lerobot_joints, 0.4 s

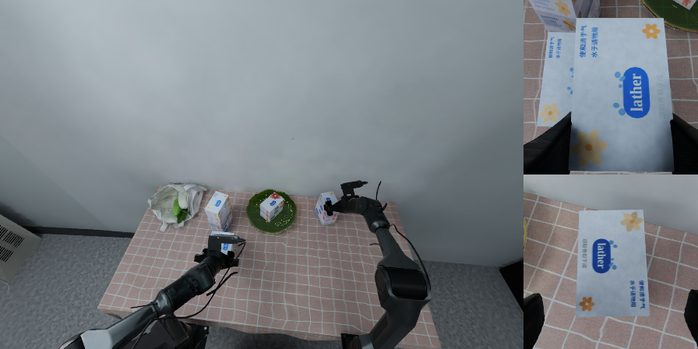R joints -2 106 -83 15 39 -26, 483 -263 169, 53 16 -83, 28 -96 0, 99. L joints -41 62 -38 30 43 -58, 237 186 183, 58 -4 -81, -5 -100 1, 56. Camera -43 29 962, 65 4 -76, 7 -100 1
{"right_j1.pos": -1.8, "right_j2.pos": 105.8, "right_j3.pos": -83.2, "right_j4.pos": 15.5, "right_j5.pos": 38.6, "right_j6.pos": -25.9, "right_grip.pos": 99, "left_j1.pos": -40.7, "left_j2.pos": 62.1, "left_j3.pos": -37.6, "left_j4.pos": 29.9, "left_j5.pos": 43.3, "left_j6.pos": -57.6, "left_grip.pos": 56}

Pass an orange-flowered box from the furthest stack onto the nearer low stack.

{"right_j1.pos": -1.4, "right_j2.pos": 108.7, "right_j3.pos": -81.6, "right_j4.pos": 16.9, "right_j5.pos": 34.4, "right_j6.pos": -27.5, "right_grip.pos": 100, "left_j1.pos": -22.8, "left_j2.pos": 63.3, "left_j3.pos": -35.0, "left_j4.pos": 18.7, "left_j5.pos": 32.5, "left_j6.pos": -34.2, "left_grip.pos": 16}
